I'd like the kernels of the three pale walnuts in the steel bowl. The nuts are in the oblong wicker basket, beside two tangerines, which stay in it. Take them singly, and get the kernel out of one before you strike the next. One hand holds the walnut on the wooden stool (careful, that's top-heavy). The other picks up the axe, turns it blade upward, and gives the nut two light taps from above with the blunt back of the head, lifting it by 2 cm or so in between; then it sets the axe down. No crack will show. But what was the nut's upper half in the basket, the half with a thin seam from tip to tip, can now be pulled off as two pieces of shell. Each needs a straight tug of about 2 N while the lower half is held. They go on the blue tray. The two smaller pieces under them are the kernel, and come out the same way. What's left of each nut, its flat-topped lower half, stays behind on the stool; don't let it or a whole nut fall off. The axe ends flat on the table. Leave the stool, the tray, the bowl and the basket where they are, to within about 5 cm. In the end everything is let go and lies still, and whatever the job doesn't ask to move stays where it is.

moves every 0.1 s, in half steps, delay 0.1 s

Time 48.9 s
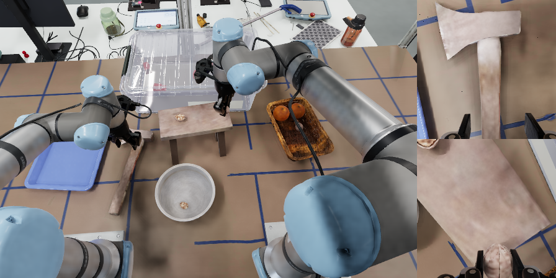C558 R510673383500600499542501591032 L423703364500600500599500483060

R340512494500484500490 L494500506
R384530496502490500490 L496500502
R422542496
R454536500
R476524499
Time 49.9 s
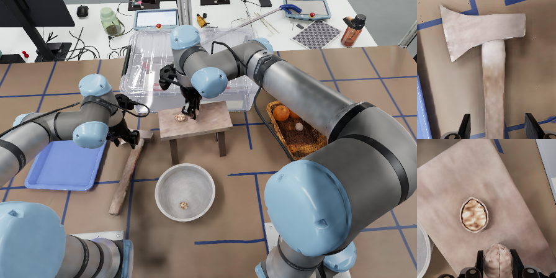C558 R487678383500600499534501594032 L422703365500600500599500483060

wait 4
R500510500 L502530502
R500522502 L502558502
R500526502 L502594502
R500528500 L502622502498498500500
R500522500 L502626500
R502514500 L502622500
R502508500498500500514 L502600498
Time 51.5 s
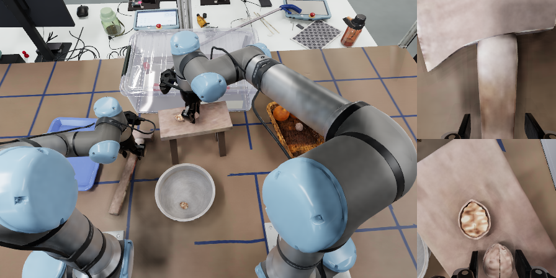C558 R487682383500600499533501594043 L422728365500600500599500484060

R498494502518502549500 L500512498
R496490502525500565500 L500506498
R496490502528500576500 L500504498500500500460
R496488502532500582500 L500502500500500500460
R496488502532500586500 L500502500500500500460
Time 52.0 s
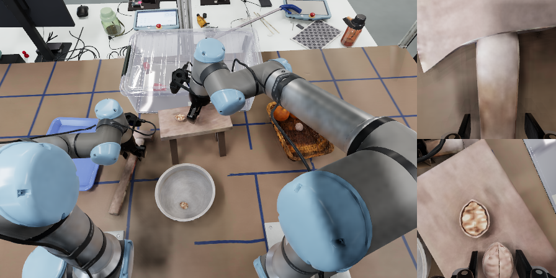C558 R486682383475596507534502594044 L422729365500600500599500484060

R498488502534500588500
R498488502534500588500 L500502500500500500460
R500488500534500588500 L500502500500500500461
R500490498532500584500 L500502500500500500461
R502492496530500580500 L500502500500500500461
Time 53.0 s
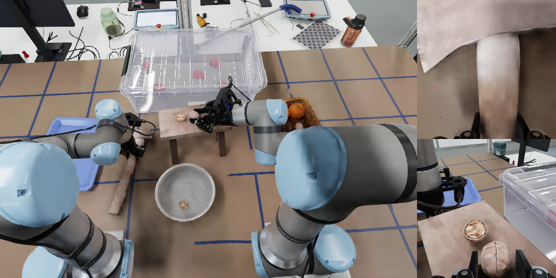C558 R485681384415543529533501594044 L422730365500600500599500484039

R502498498505500512500
R502498498504500506500
hold
hold
hold
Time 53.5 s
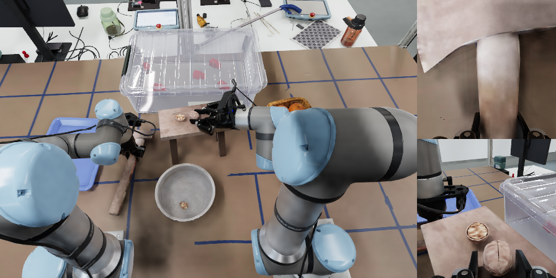C558 R485681383412536531533501594044 L422730365500600500599500484039

hold
hold
R500498502 L500468500
R500496504 L500434500
R498496502 L502382500
R498496502 L504336504
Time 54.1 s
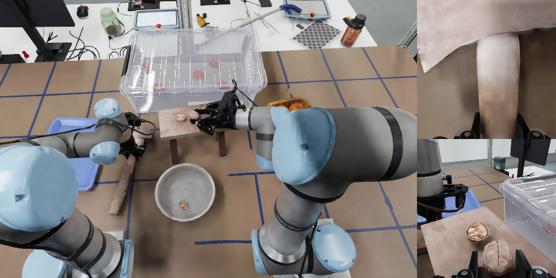C558 R485680383412536531533500594044 L422727365500600500599500484039

R498496502 L508306508
L513286511
L519278515502508504490
L525276519503514510490
L527300523509532526490
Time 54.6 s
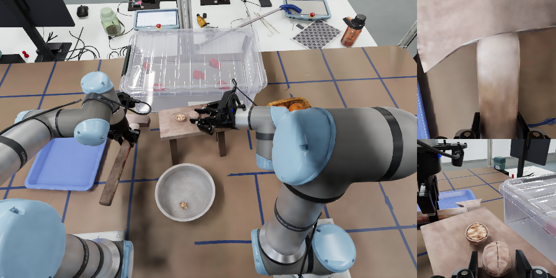C558 R485680383412536531533501594044 L424699367499600500599500484039

L527326525514550541490
L527356525521566553490
L527378527529576560490
R502502500498500500460 L527392529537580562490
R502502500498500500460 L528398533543584562490
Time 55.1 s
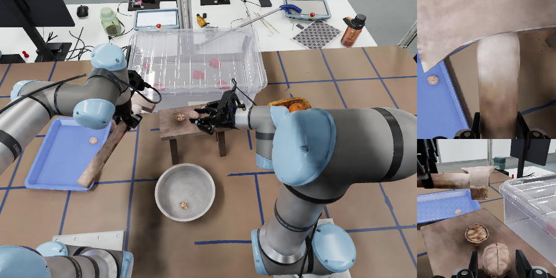C558 R485680383412536531533500594044 L428675370480597510589522460039

R502500500500500500460 L532404538549584559490
L536408538553584555490
R500500502500500500463 L542412540560584549490
R500500500500500500469 L546414542564584545490
R500500500500500500469 L550420545568584539490
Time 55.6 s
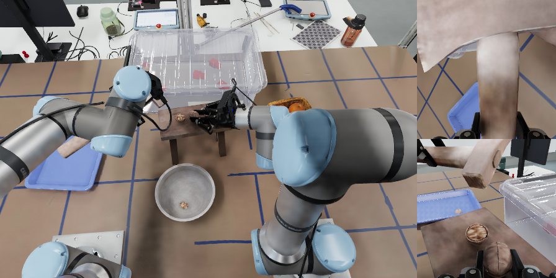C558 R485680383412536530533501594032 L433661376466582547553557438039

R500500500500500500469 L554424547572582534490
L560430549575582526490
L564436549577582520490
L570448552579582512490
L571456554580582506490
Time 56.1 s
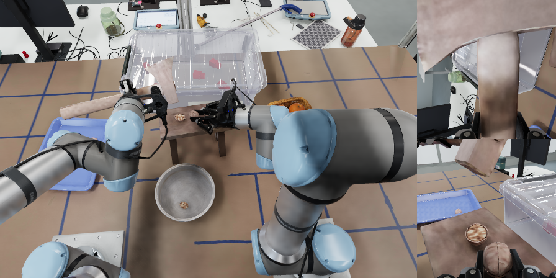C558 R485680383412536531533501594032 L442651384485553583517584449039

L577474558580580500490
L583488560578580494490
L575522554564566493490
L570552548550552493490
L549568530534534496490
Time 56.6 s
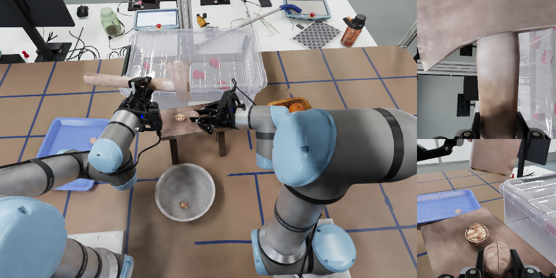C558 R485680383412536531533501594032 L454649394523517596505598481039

L531572518520520497490
L516554509512510499490
L508536504506504500490
L502520502
L500508502
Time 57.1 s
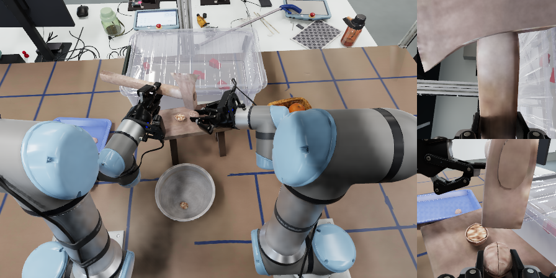C558 R485680383412536531533501594032 L458658396534506594505600492039

hold
hold
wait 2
L498544498
L496586494
L496572492
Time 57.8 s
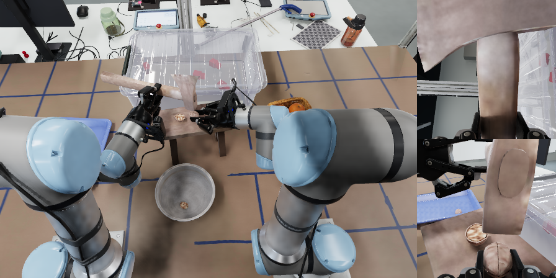C558 R485680383412536531533501594032 L458660396534506594504600493039

L498542492
L498484494
L500440496
L500438498
L500446498
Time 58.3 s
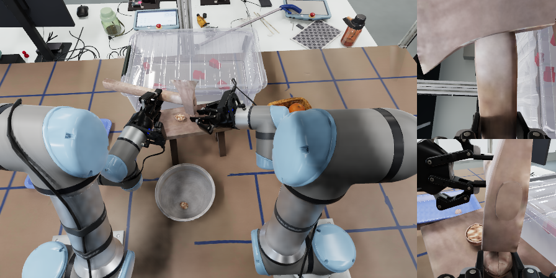C558 R485680383412536530533501594032 L458663396534506594504600492039

L500514498
L500576500
L500568500
L500544498
L500484498
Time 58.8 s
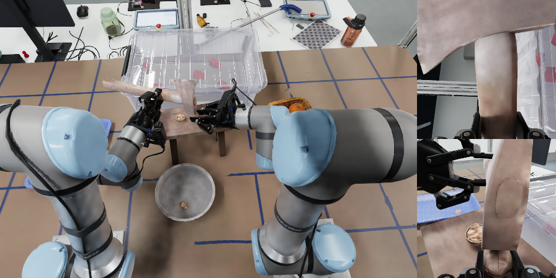C558 R485680383412536531533501594032 L458665396534505594504600493039

L500436498
L500436498
L500444498
L500464498
L502480500
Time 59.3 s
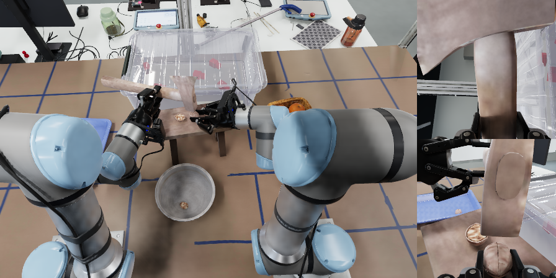C558 R485680383412536530533501594032 L458660395534506594504600492039

L502488500
L502494500
L500496500
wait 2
L496468496496496500490
L492438492492492502490
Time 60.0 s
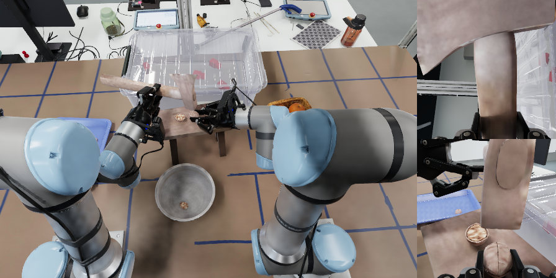C558 R485680383412536530533501594032 L458658396534506594504600492039

L473430479478476507490
L458432466465462510490
L442454453451446512490
L433476445439434511490
L429498438434428507490
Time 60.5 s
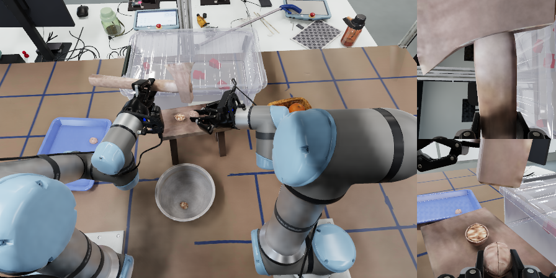C558 R485680383412536530533501594032 L454650393520520596503598479039

L427514436428424504490
L429526434428422498490
L431534434426420494490
L435540437429418486490
L439544439429418480490
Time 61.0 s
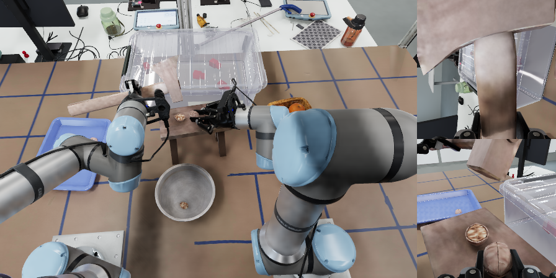C558 R485680383412536530533501594032 L443654385484555582518583448039

L443550443431416473490
L447554445433416469490
L449560447438416461490
L454566450440416457490
L458570454446416449490
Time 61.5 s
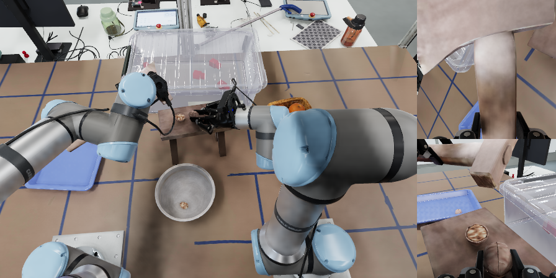C558 R485680383412536530533501594032 L435662378467582546554557437039

L462572458449416445490
L468578462455416440490
L470580464459416438490
L470602464469424440490
L468622464475432447490
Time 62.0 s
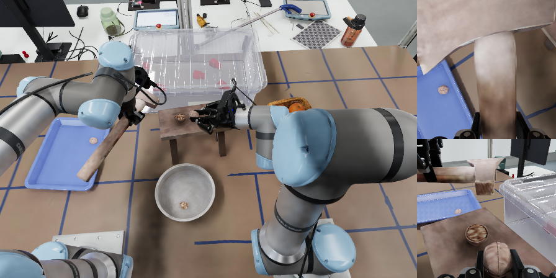C558 R485680383412536530533501594032 L429673372482598511588521458039

L466656464484452461490
L466682466489468475490
L471696471495482486490
L475702475496492494490
L483688481
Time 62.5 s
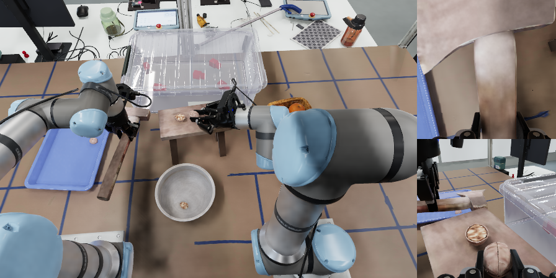C558 R485680383412536530533501594032 L424696367499600501598501480039

L489674485
L493642488
L496616492
L498586492
L498564494
